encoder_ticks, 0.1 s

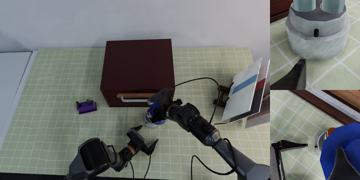R joints 41 84 -73 -1 45 2, 306 -32 223, 44 35 -83, 61 -80 -2, 37. L joints -59 115 -23 -19 -64 0, 250 14 24, 71 -58 -40, -64 -77 -1, 99. Camera 3 -11 945, 47 10 -88, 7 -99 -8
2518,3009,1215,2035,2562,2067,37,1378,3358,1787,1833,1322,2044,99

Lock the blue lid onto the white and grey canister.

2519,3003,1215,2027,2559,2065,0,1379,3356,1783,1829,1313,2045,100
